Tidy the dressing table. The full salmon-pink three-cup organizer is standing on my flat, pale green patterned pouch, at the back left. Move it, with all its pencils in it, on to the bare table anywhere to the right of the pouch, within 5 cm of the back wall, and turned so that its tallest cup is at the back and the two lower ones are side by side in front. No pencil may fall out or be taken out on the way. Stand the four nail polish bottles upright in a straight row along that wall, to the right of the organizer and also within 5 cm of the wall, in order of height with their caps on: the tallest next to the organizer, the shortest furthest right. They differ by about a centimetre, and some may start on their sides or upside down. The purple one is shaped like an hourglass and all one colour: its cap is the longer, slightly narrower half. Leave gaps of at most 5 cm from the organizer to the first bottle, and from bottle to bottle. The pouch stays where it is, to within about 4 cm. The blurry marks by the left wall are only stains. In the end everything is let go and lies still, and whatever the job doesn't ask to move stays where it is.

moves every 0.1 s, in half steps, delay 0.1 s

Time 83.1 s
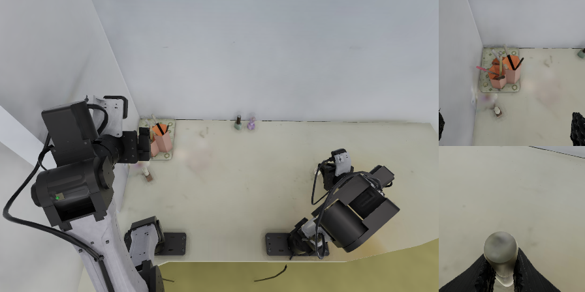C559 R593696353469554578593500537015 L451618328500563578600501499094

R458486538492498501490
R463486539494502499490
R462484547498504496490
R448478555499500494490
R469484544501504494490
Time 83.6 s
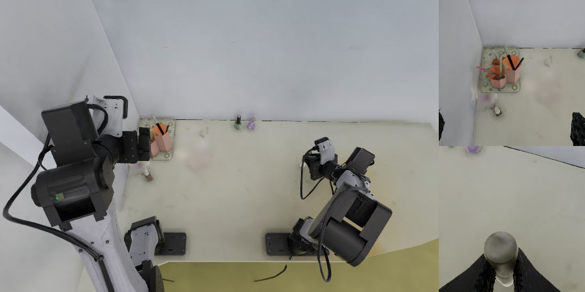C559 R581694359462557573590503544015 L451618328500563578600501499094

R471486544503508496490
R466482551505510495490
R449478559507508495490
R468480548507510495490
R472480550509514495490
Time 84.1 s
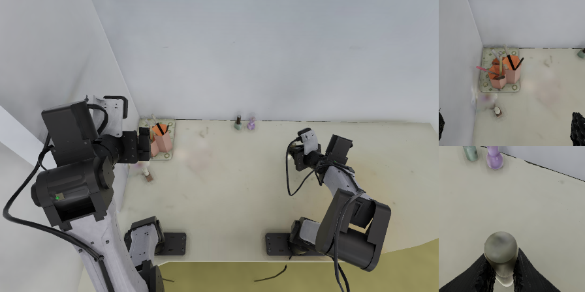C559 R568692365460559570588504547015 L451618328500563578600501499094

R465478555510516497490
R445476561512512497490
R467478555512514497490
R471478560512518498490
R466474569514520498490
